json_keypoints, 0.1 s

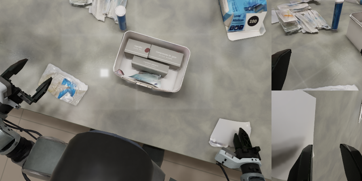R 172 -348 55, 77 17 -61, 60 14 79, 30. L 158 288 172, 91 -32 -25, -32 -95 3, 82. Camera 157 4 695, 7 2 -100, 31 -95 0
{"right": {"points": [79.3, -368.6, 128.4, 156.6, -351.4, 34.9, 186.7, -344.6, 74.4]}, "left": {"points": [47.9, 326.5, 202.7, 141.3, 240.3, 173.8, 173.8, 336.7, 170.6]}}

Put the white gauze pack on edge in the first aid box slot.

{"right": {"points": [92.9, -375.0, 123.3, 169.4, -357.8, 29.1, 199.6, -351.1, 68.0]}, "left": {"points": [47.9, 326.5, 202.9, 141.2, 240.1, 174.0, 173.9, 336.5, 170.8]}}
